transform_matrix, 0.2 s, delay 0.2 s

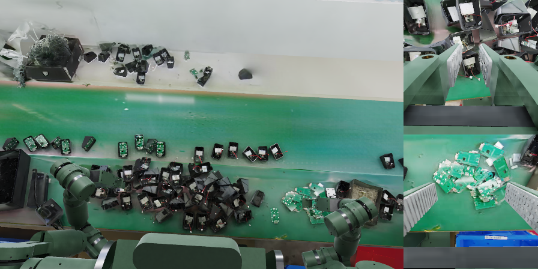R 311 -440 123, 29 -1 -96, 0 -100 1, 85. L 338 302 114, 19 -18 -96, -1 -98 18, 24. Camera 2 -18 1183, 47 1 -88, 6 -100 1
right matrix: 0.956 -0.004 0.292 0.311 0.000 -1.000 -0.014 -0.440 0.292 0.014 -0.956 0.123; gripper: 0.085
left matrix: 0.981 -0.014 0.193 0.338 0.021 -0.983 -0.182 0.302 0.193 0.182 -0.964 0.114; gripper: 0.024

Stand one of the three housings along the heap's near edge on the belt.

left matrix: 0.994 -0.018 0.110 0.296 0.019 -0.947 -0.319 0.197 0.110 0.319 -0.941 0.104; gripper: 0.023
